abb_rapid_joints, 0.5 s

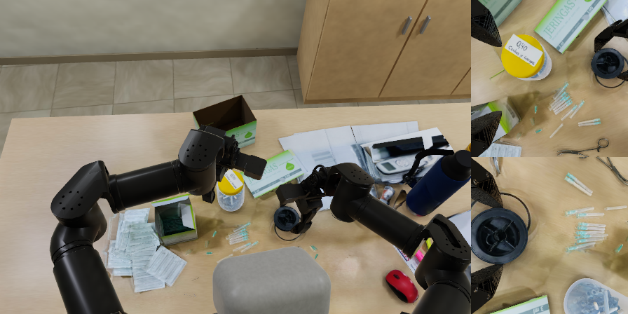R joints -59 -40 77 -88 -3 20 68, 442 -106 9, -12 36 -93, 94 34 1, 81. L joints -88 34 -91 -104 -4 51 -86, 477 104 173, -1 0 -100, -94 34 0, 92. Camera 2 36 1196, 49 2 -87, 2 -100 -1
T_ROB_R: MoveAbsJ [-59.3,-40.4,77.1,-88.3,-3.2,19.8,67.8], vmax, fine, tool0;
T_ROB_R: g_MoveTo 80.9;
T_ROB_L: MoveAbsJ [-88.2,33.9,-91.1,-103.6,-3.9,51.3,-86.3], vmax, fine, tool0;
T_ROB_L: g_MoveTo 92.4;

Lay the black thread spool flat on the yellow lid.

T_ROB_R: MoveAbsJ [-59.2,-40.5,77.3,-88.6,-3.2,19.7,67.5], vmax, fine, tool0;
T_ROB_R: g_MoveTo 69.5;
T_ROB_L: MoveAbsJ [-90.1,43.5,-92.4,-115.2,-2.8,53.3,-85.8], vmax, fine, tool0;
